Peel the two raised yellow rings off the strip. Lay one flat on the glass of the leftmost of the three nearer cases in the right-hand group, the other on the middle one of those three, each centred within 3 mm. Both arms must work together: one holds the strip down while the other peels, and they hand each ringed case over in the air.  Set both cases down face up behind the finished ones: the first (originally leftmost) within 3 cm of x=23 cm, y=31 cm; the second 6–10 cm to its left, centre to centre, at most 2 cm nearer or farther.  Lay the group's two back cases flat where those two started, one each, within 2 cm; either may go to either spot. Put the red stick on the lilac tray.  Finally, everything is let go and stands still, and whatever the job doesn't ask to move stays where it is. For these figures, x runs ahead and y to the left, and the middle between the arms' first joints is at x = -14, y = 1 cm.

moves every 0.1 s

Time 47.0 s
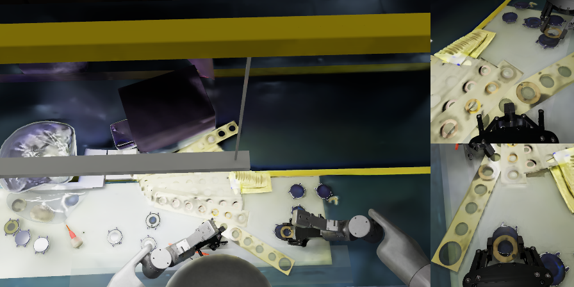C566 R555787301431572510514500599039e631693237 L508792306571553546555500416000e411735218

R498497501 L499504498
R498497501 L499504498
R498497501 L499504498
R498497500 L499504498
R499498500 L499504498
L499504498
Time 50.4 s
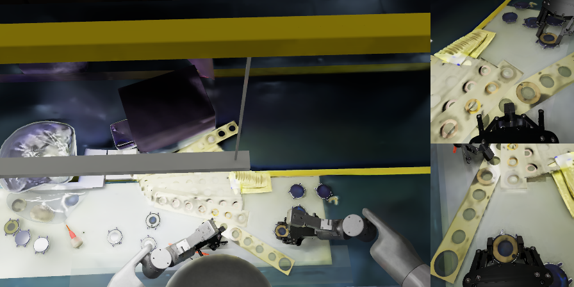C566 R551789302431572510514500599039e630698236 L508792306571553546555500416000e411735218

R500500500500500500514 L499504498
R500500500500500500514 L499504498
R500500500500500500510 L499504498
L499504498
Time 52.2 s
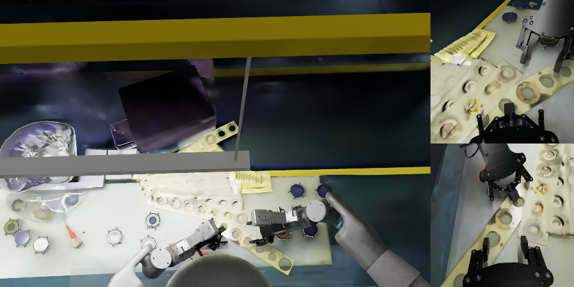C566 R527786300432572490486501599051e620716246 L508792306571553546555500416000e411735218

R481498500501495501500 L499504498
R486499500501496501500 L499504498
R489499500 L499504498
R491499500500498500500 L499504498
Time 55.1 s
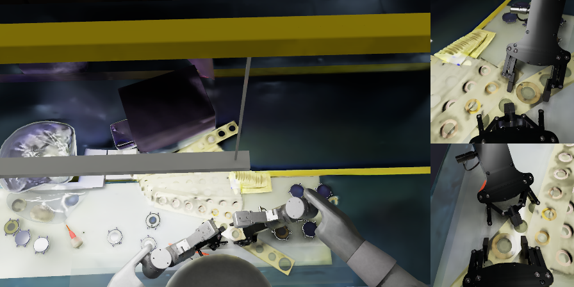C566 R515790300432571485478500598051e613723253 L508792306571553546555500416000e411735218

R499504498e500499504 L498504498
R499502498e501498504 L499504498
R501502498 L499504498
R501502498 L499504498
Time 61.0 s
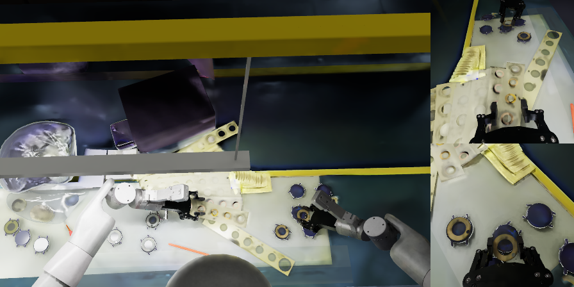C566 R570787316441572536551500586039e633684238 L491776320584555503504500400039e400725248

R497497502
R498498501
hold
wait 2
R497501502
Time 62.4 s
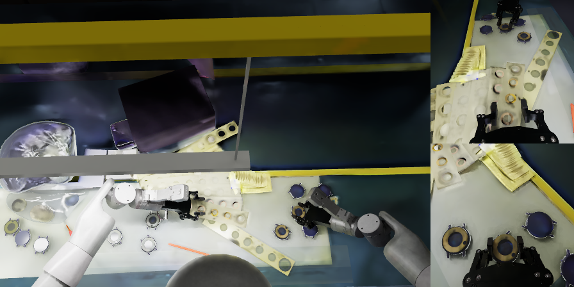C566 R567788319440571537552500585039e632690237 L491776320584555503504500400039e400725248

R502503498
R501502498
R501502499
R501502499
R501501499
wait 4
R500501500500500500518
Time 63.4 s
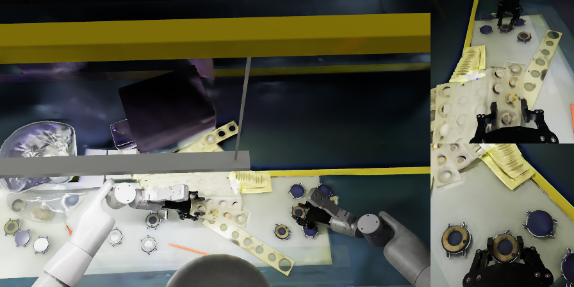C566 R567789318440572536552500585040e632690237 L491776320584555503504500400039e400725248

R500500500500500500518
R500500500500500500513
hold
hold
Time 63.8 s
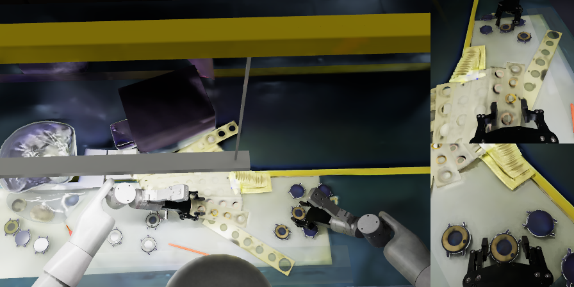C566 R567789318440572536552500585055e632689237 L491776320584555503504500400039e400725248

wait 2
R499492498
R497484496
R490488485500501499500
R484496476500502499500
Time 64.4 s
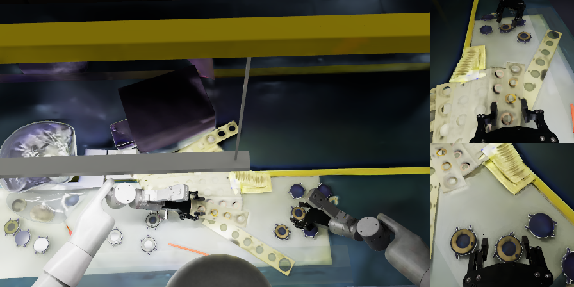C566 R564785315442572538554499584055e633683239 L491776320584555503504500400039e400725248

R481501471
R489501482
R491500487500501501500
R491499488
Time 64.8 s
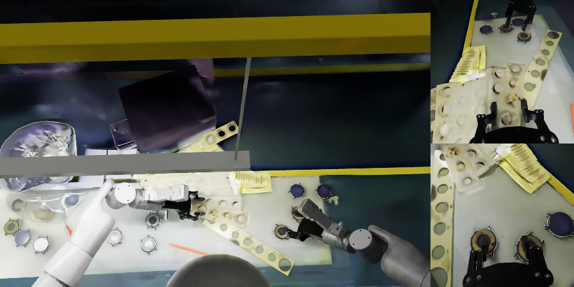C566 R559785308442572539555500583055e633679239 L491776320584555503504500400039e400725248

R490500485
R492499489500501500500
R494499492
R494500492
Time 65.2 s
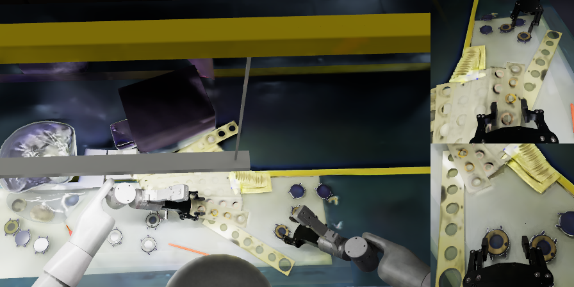C566 R556785304443572540556500583055e633678240 L491776320584555503504500400039e400725248

R495500493
R495499493
R495499494500501500500
R496499496
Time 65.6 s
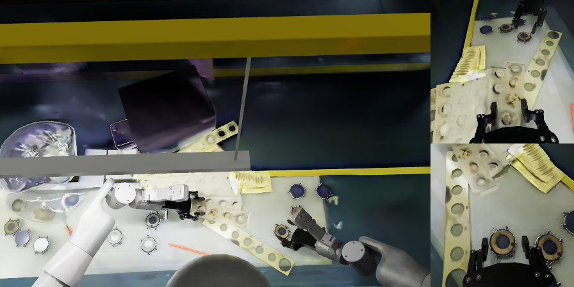C566 R554785302443572540557499582055e633678240 L491776320584555503504500400039e400725248

R498500497
hold
hold
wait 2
R500505500
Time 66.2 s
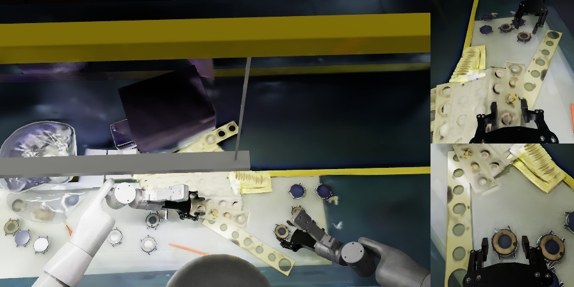C566 R554785302443572540557499582055e633678240 L491776320584555503504500400039e400725248

R500509500
R500510500
R499505500
R499504500
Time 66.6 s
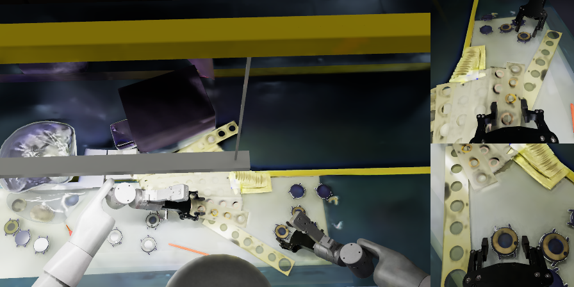C566 R554788301443572540557500582055e633682238 L491776320584555503504500400039e400725248

R499506501
R500505501
R500504501
R500506500
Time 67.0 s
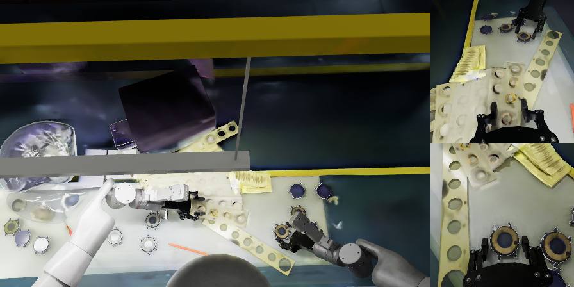C566 R554790301443572540557499582055e633684237 L491776320584555503504500400039e400725248

R499505500
R499502501
hold
R500500501500500500494
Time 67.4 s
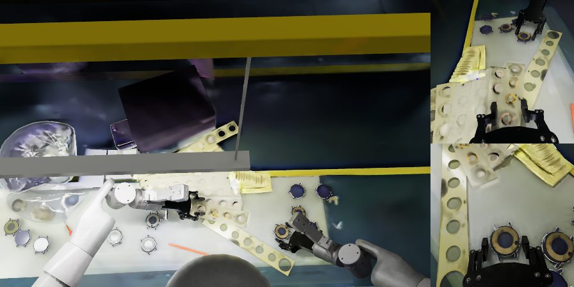C566 R554791301443572540557500582054e633685236 L491776320584555503504500400039e400725248

R500500500500500500494
R499500500500500500489
R499500501500500500489
R500499501500500500489
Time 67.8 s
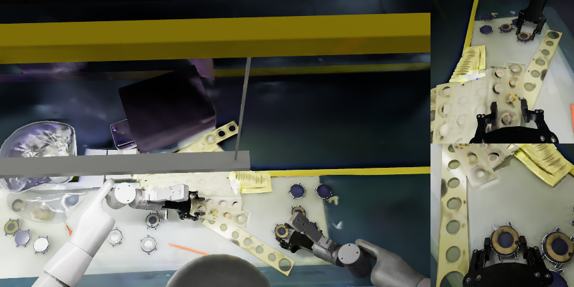C566 R554791302443572540557500582048e633686236 L491776320584555503504500400039e400725248

R500499500500500500494
R500500500500500500494
R499500500500500501494
R500499500500500501504
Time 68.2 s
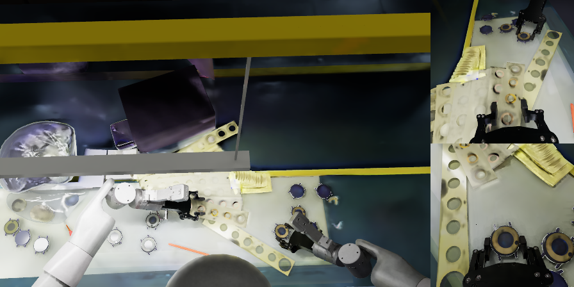C566 R554791302443572540557500582048e633685237 L491776320584555503504500400039e400725248

hold
hold
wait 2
R500493500
R500486500
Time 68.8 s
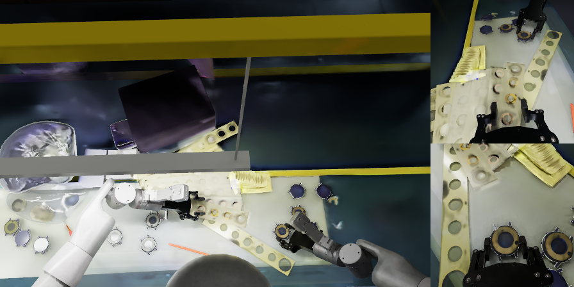C566 R554789301443572540558501582048e633684237 L491776320584555503504500400039e400725248

R495484502500498499500
R491485503500496499500
R481488508501493500500
R473492511501491500500
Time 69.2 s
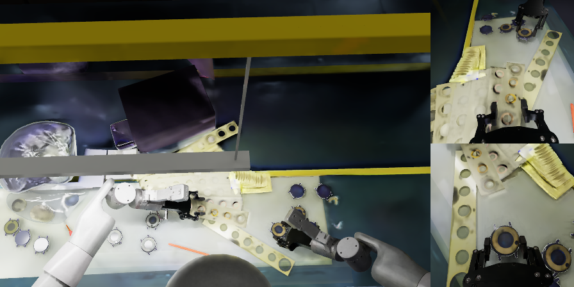C566 R549785302441573534550500586048e633684238 L491776320584555503504500400039e400725248

R467492515501491501500
R466491517501491502500
R466490518502492502500
R467491516501492501500
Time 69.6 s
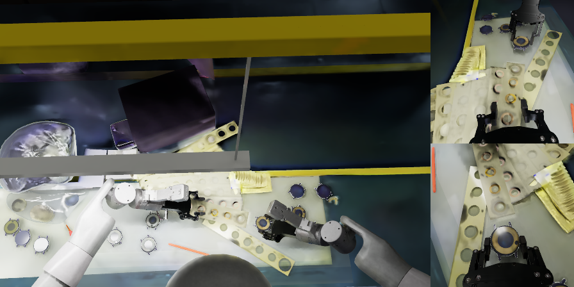C566 R537783307437573525538501593048e629700238 L491776320584555503504500400039e400725248

R466491515501491501500
R466491516502491502500
R466491515501490502500
R467491515501490501500
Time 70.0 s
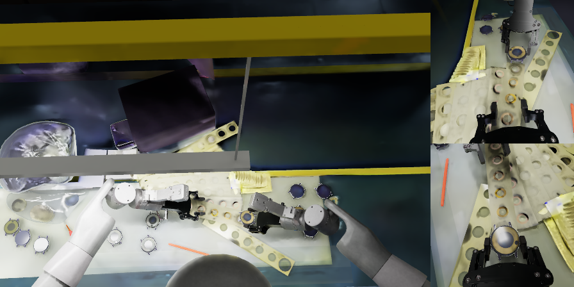C566 R524781311433572516524501597048e623713245 L491776320584555503504500400039e400725248

R466490516501491501500
R466491515501491501500
R479494510501494501500
R481494509501495501500
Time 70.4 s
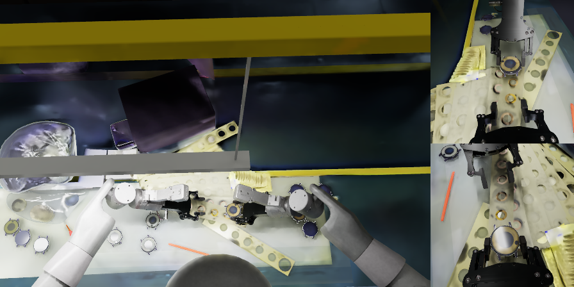C566 R514779316431572509513501599048e616720254 L491776320584555503504500400039e400725248

R481497507500495500500
R479495507501495500500
R487496505501497500500
R489497503
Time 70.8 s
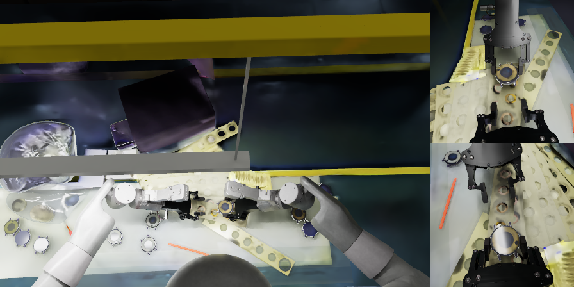C566 R508777318431572506508500600048e612722259 L491776320584555503504500400039e400725248

R490500501
R489500500
R491500500
R491500500500499500500
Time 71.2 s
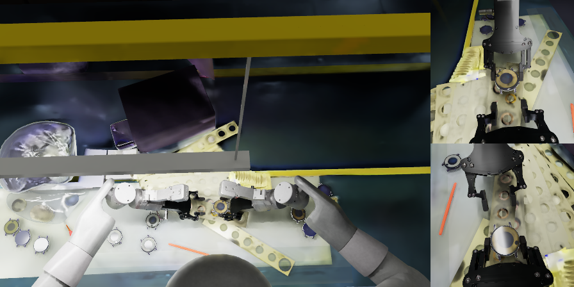C566 R504777318431572505507500600048e609724261 L491776320584555503504500400039e400725248

R492500501
R492499501
R493499500
R496500500
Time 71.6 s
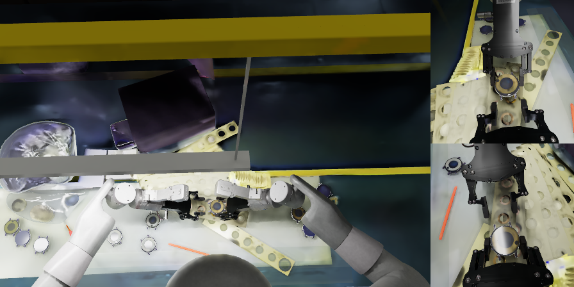C566 R502777318431572505507500600048e608725262 L491776320584555503504500400039e400725248

hold
hold
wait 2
L504503501
L508505501
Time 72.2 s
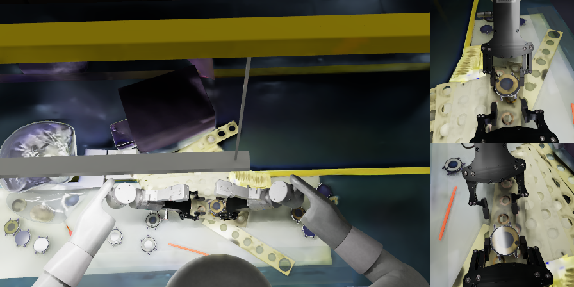C566 R501777318431572505507500600048e607725262 L491776320584555504504500400039e401725249

L510505500
L509505500
L506504500
L506502500
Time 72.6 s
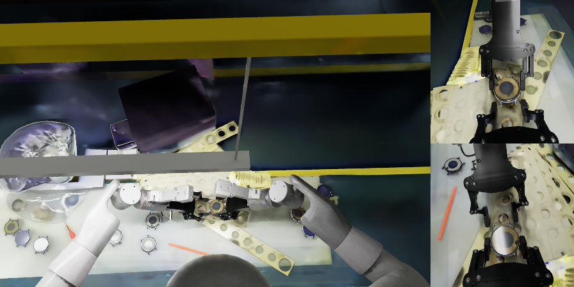C566 R501777319431572505507500600048e607725262 L494778320584555503504500400039e402727249

L508501501
L509501501
L507501500
L503501500
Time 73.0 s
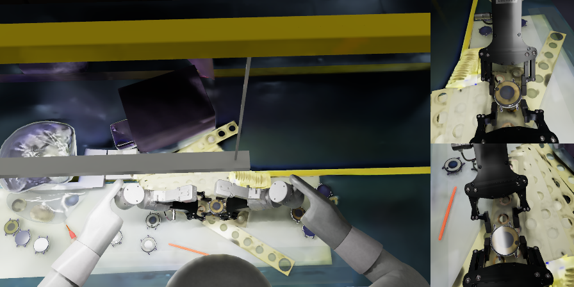C566 R501777319431572505507500600048e607725262 L496778320584555504504500400039e403727250

hold
L502500500500500500494
L502500500500500500494
L502500500500500500489
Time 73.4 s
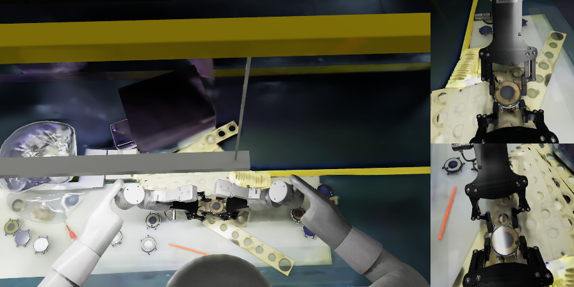C566 R501777319431572505507500600048e607725262 L496778320584555504504500400033e403728250

L501500499500500499489
L501500500500500500489
L501500500500500500489
L501500500500500500494
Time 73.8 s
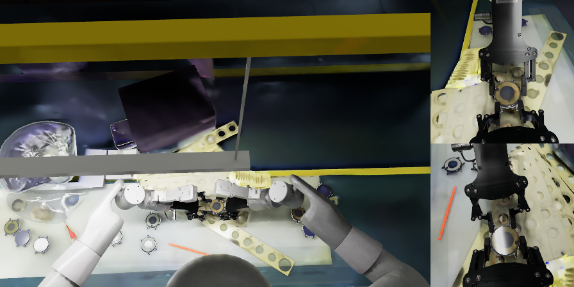C566 R502777319431572505507500600048e607725262 L496778320584555504504500400029e403728250

L500500500500500500494
L500500500500500500494
L500500500500500500504
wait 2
R500500500500500500514
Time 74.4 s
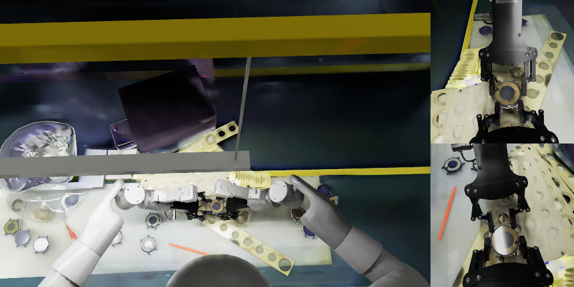C566 R502777319431572505507500600049e607725262 L497778320584555504504500400029e403728250

R500500500500500500510
R500500500500500500506
hold
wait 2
R510500499 L491500499
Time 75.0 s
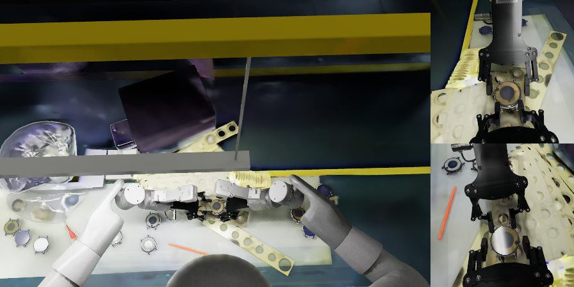C566 R502777318431572505507500600057e608724261 L496778320584555503504500400029e403727250

R520500499 L481500498
R531502501500507500500 L470502499500497500500
R535504501500513500500 L467503499499494500500
R538507498499516499500 L465505498499492501500
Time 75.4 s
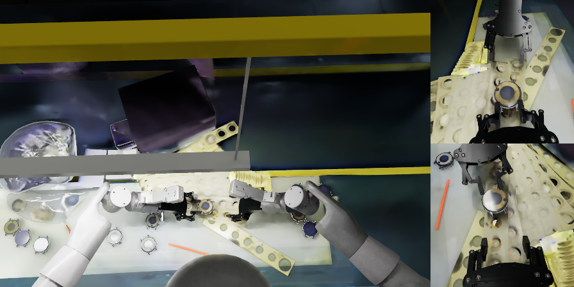C566 R513777319431571514519499598057e615721254 L486778320584554508509500400029e399724245

R539508497499518499500 L465504497500491501500
R526507496499511499500 L476504497500494501500
R526508494499511499500 L476504497499494501500
R532504499500517500500 L471502498500492500500
